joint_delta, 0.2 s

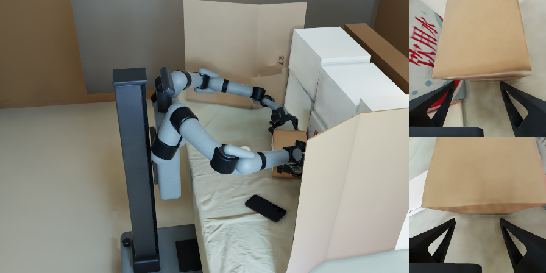R joints -66 55 -63 -89 45 26 -62, 525 -147 60, 0 66 -75, 94 -26 -23, 89. L joints -49 47 -46 -85 9 -18 -54, 591 96 65, 21 -72 -66, -83 22 -51, 89. Torso joints 440. Base. Camera -59 -1545 1242, 13 81 -56, 99 -16 0

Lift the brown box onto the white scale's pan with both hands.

R499491500500502507506501 L496500494490499512507501 B500500500
